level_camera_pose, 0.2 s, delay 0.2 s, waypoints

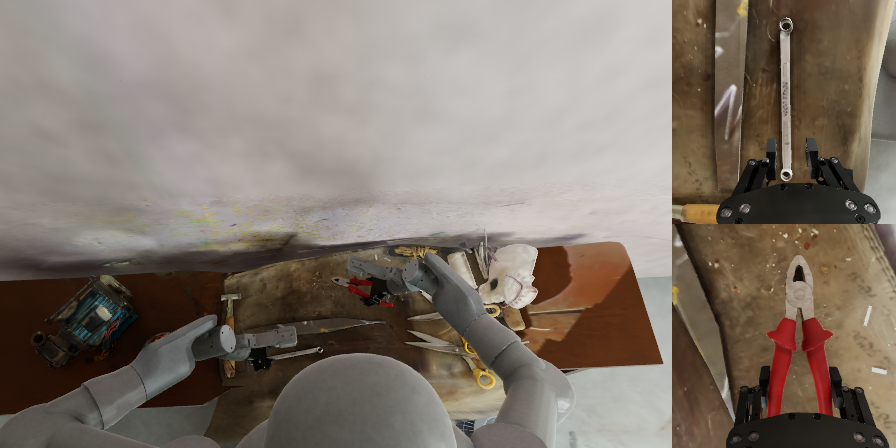R 87 1298 390, -46 88 14, 30 0 95, 52. L -176 1262 209, 35 93 7, 19 0 -98, 26. Camera 1352, 0 91 42, 100 0 0
R522825348454588514530500595052 L456816302535593507519500402026

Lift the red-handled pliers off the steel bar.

R522830348454588514530500595012 L456815302535593507519500402027
